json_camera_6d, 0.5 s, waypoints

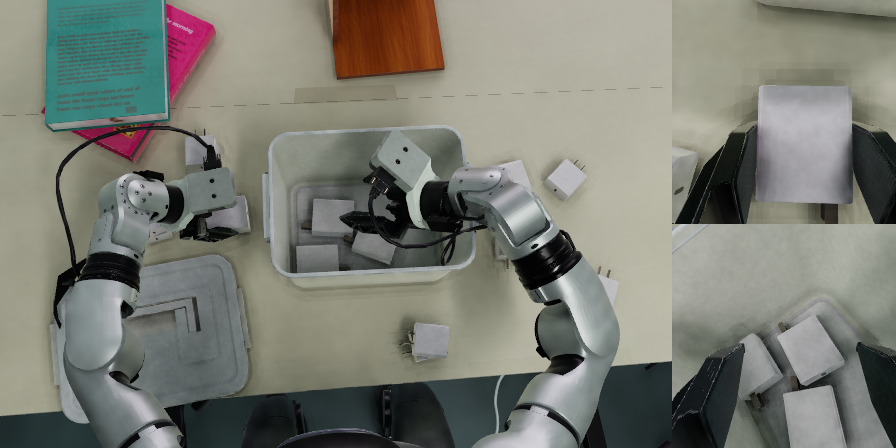R 30 -31 842, -77 -5 64, 46 -73 50, 63. L -149 -13 939, 58 11 81, 17 95 -25, 48. Camera 918, 0 -28 -96
{"right": {"position": [0.030, -0.031, 0.842], "rotation": [-0.439, -0.680, -0.588, 0.463, -0.732, 0.501], "gripper": 0.063}, "left": {"position": [-0.149, -0.013, 0.939], "rotation": [0.796, -0.288, -0.531, 0.175, 0.951, -0.254], "gripper": 0.048}}

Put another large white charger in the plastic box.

{"right": {"position": [0.075, -0.057, 0.810], "rotation": [-0.365, -0.740, -0.566, 0.613, -0.648, 0.452], "gripper": 0.064}, "left": {"position": [-0.150, -0.013, 0.932], "rotation": [0.799, -0.291, -0.526, 0.176, 0.950, -0.257], "gripper": 0.034}}
